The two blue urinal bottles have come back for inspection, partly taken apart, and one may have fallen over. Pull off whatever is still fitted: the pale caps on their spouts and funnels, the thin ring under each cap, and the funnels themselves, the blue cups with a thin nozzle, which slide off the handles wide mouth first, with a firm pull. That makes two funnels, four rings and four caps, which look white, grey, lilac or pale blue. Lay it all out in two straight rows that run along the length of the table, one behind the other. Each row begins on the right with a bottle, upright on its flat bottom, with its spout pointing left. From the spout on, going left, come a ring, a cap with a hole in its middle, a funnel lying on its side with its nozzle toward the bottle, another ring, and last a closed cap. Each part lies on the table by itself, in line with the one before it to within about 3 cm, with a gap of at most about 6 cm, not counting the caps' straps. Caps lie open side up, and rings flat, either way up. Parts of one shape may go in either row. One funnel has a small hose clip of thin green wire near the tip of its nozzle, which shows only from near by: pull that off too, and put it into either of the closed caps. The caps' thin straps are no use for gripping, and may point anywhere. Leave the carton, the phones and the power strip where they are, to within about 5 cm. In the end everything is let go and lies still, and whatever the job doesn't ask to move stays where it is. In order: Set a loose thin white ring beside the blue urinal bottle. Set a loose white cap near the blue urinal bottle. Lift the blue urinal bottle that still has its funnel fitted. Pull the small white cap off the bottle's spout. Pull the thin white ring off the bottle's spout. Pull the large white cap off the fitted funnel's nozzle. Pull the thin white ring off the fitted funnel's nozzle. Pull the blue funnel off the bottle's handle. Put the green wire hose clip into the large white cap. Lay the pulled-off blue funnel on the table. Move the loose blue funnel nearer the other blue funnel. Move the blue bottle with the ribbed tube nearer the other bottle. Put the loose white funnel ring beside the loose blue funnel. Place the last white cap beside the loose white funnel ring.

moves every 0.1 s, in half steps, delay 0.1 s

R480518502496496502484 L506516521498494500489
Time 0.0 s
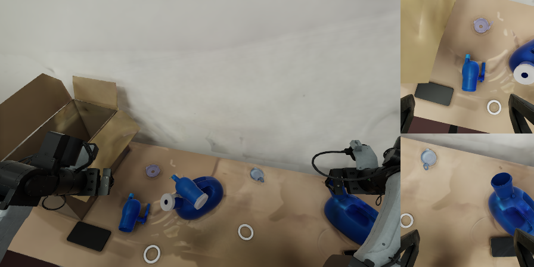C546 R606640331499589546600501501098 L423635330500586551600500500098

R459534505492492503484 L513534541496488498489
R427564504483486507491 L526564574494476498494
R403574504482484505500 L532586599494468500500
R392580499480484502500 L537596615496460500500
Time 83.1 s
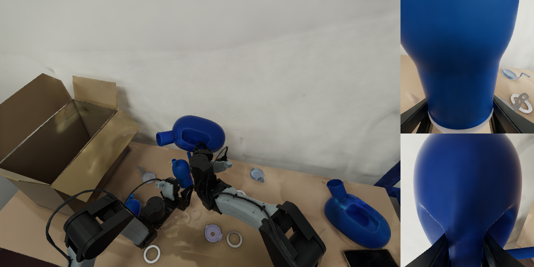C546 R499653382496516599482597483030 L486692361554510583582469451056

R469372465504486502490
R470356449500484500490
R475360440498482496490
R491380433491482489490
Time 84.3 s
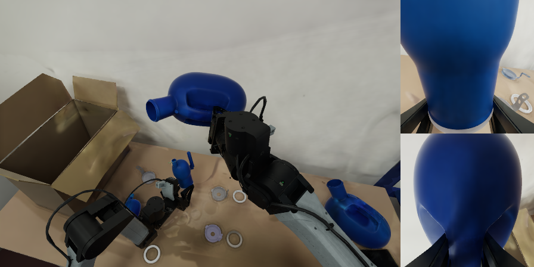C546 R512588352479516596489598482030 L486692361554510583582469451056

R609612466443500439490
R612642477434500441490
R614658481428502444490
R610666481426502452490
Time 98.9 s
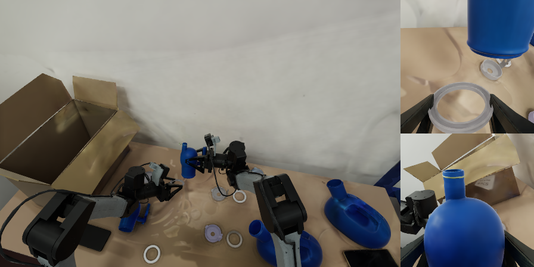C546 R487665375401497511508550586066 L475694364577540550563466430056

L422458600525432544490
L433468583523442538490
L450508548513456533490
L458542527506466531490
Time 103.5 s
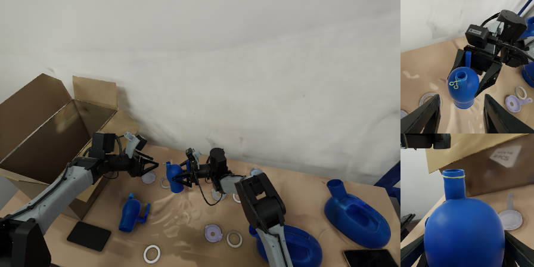C546 R472683367400504491493539592066 L457660366577550540560467427046

L500508500
L500508502
L500506502
L500506502
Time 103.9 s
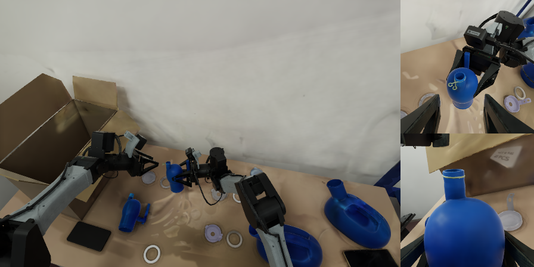C546 R472683367400504491493538592066 L457660366577550540560467427046

L500506502
L500506502
L500506502
L500506502
L500506502
L500506502
L500506502
L500506502
L500506502
L500506502
L500506502
L500504502
L500504500
R500494476510492501490 L500506496502510506500
R498492452522484502490 L501508492501522512500
R499490434530480502490 L500506480504542520500
R500486422534476505490 L499500468506558525500
R499478440528482504490 L498496448506572521500
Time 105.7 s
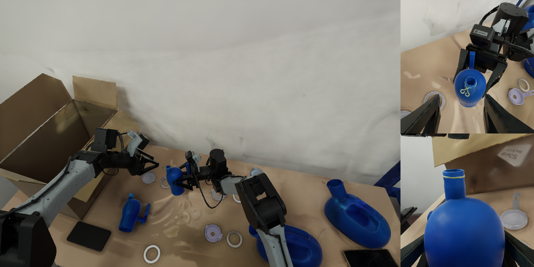C546 R472684363401504486488531594066 L457661367576555533554473421046

R499480462520488504490 L497500432503578516500
R502486480510494501490 L498504426497568510500
R503492486 L498502426494558502500
R505494488 L499496436492540497500
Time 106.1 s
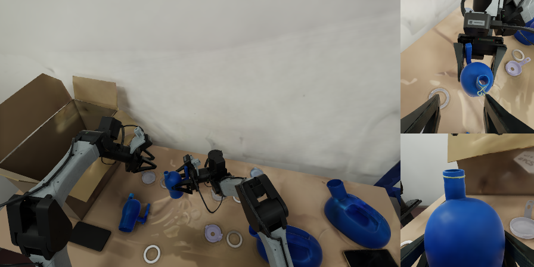C546 R471683358402504481482522596066 L457661364577563512529483406046

R505490488 L500488454492524493500
R503490490 L501486466492514493500
R502492494 L502486476493508491500
L503486482495504492500
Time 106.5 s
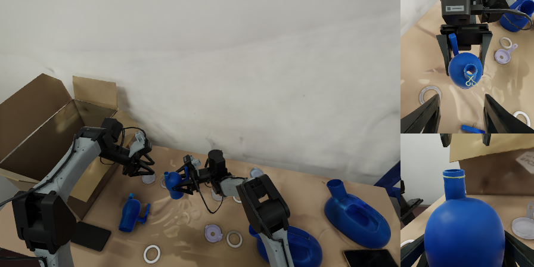C546 R472681357402505480481521596066 L456662359577564502517483403046

R500504498 L503488484493502491500
R500504498 L503488488494502494500
L501492490496500496500
L500494496
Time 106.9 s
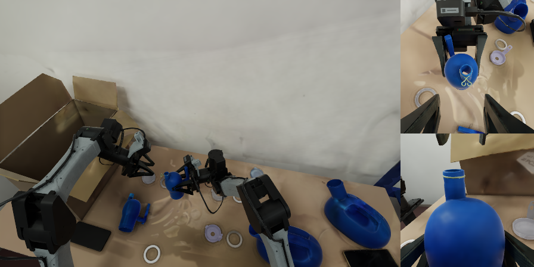C546 R472681357402505480481521596066 L457660358579562500515480403046

hold
hold
hold
hold
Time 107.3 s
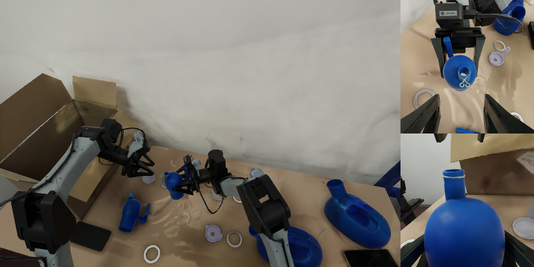C546 R472681357402505480481521596066 L457660358579561500515480403046

L518510499498500498500
L536520499498498496500
L552532498496498494500
L564532499498498494500
L562518503504498494500
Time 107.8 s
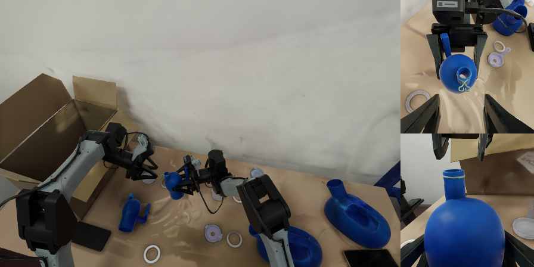C546 R472681357402505480481521596066 L462667357580560497515474405046

L554508508508498495500
L539500509510496495500
L531494508510498497500
L520488506510498497486
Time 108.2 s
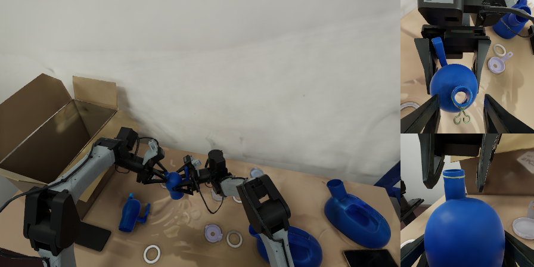C546 R472681357402505480481521596066 L468671357581559497516473405046

L514484505508498499486
L508486503508498499493
L508486501506500498500
L506486498506500500500
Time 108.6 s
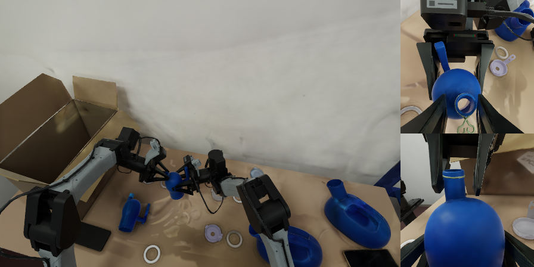C546 R472681357402505480481521596066 L469671358581558498516474405033

L506486498506500500500
L506486498506500500500
L504490498
L500498500502500500467
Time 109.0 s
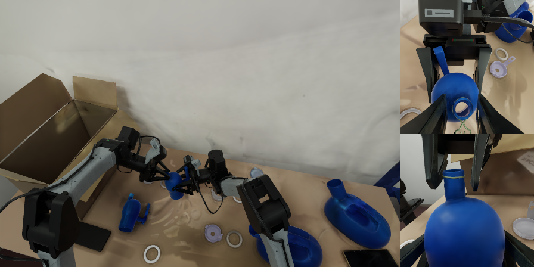C546 R472681357402505480481521596066 L470668357582558499516477404033

L498506500500500502467
L498510500500500502479
L498508500500500502479
L498508500498500502479
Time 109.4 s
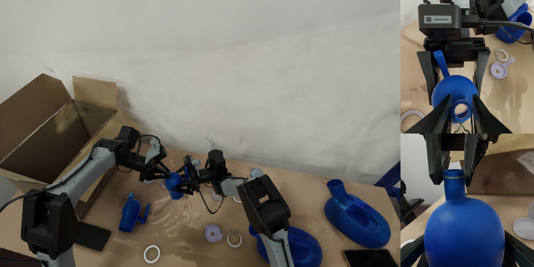C546 R472681357402505480481521596066 L470668357582558500516477404022

L498508500
L498508500
L498508500
L498508500
L498508502
L498506502
L500506502
L500506502
L500506502
L498506502
L498506502
L500506502
L500506502
L500506502
L500504502
L500504502
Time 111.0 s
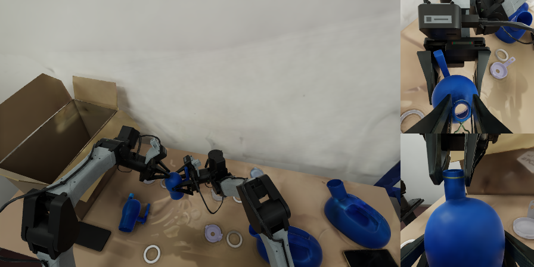C546 R472682357402505480481522596066 L470668357582558500516477404022

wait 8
L498486504
L496470506
L495456510
L495442508
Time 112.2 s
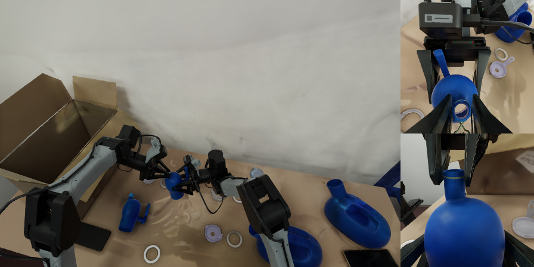C546 R472681357402505481482522596066 L470668358580559497516474405022

L496444506506500496490
R500504496 L496448506508500495490
R502508494 L498454506511498493490
R502510496 L498454506511498491490
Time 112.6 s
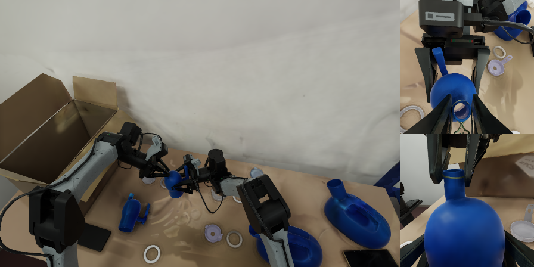C546 R471680357402504481482520596066 L470667358579561496516473405022

R504510496 L499454508511498491490
R504508496 L500454506511498491490
R502508496 L500454506511498491490
R502508496 L500456506511498491490
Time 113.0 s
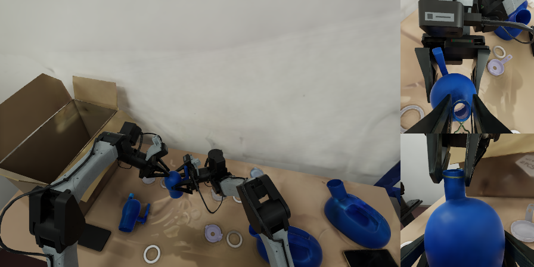C546 R471680357402504481482520596066 L470667358579562496516473405022

R502508496 L500456506509498491490
R502508496 L500458506509498491490
R500506496 L500464504509500493490
L504490496
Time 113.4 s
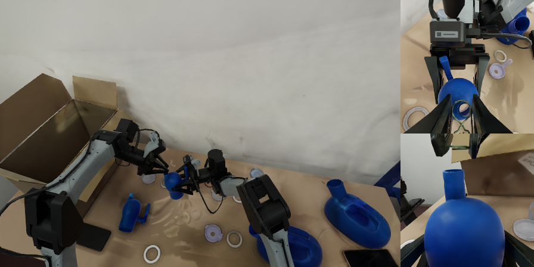C546 R472681356403505478479521596066 L468659360581558503517480404022

R498502506 L511522487492504501490
R499502508 L509536489490504503490
R499502508 L507536491490502503490
R497502508 L507534492490502503490
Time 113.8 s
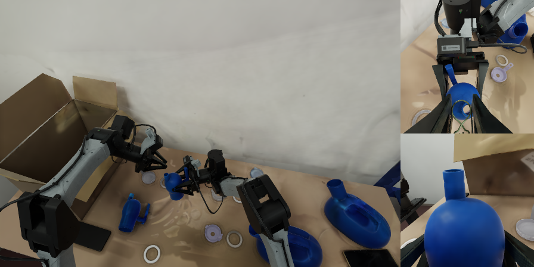C546 R472681356403505478479521595066 L469658360582557502516480403022

R498500506 L504526496492502503490
R498502506 L502520500494500502490
R500502506 L500512500
L498504498
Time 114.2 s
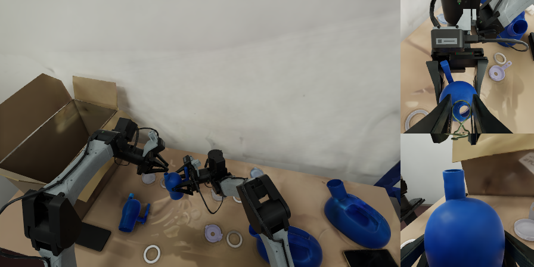C546 R472681356402505479480521596066 L469661359581558500516478404022

hold
hold
hold
L490494521499494510490
L483488543499488518490
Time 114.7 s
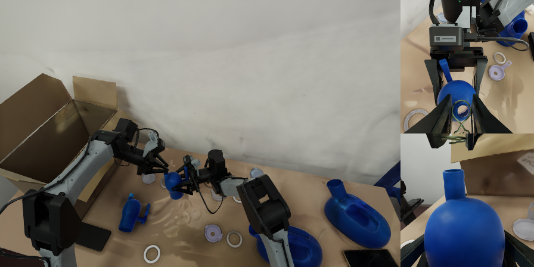C546 R471681357402505480481521596066 L469661359581558500516477404022

L469496564498476530490
L457510567493468540490
L439550557480458549490
L427580554474448554490
